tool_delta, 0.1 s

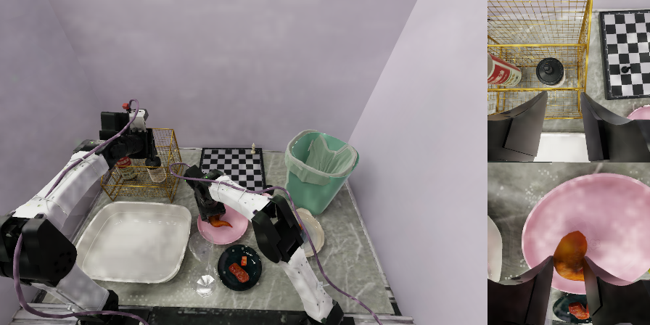R -101 746 436, -8 95 29, 93 -3 36, 38. L -335 541 583, 4 56 83, 100 0 -5, 43. Camera 803, 2 71 70, 100 -2 0

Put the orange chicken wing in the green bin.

R519523438501508501462 L495519494502499499501
